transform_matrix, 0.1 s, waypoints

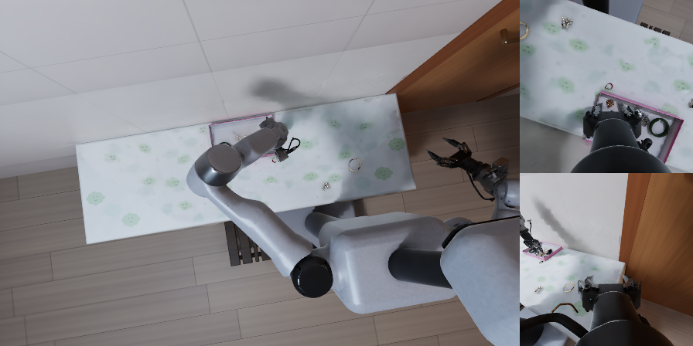R 288 -438 231, 71 33 -62, 40 -92 -3, 88. L 409 211 67, 0 0 -100, -33 94 0, 42. Camera 212 297 1284, 8 -2 -100, -17 -99 0
right matrix: 0.576 0.397 0.714 0.288 0.221 -0.917 0.331 -0.438 0.787 -0.033 -0.616 0.231; gripper: 0.088
left matrix: -0.943 -0.332 0.001 0.409 -0.332 0.943 0.000 0.211 -0.001 0.000 -1.000 0.067; gripper: 0.042

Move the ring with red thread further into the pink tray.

left matrix: -0.943 -0.332 0.002 0.405 -0.332 0.943 0.000 0.210 -0.002 -0.001 -1.000 0.067; gripper: 0.043
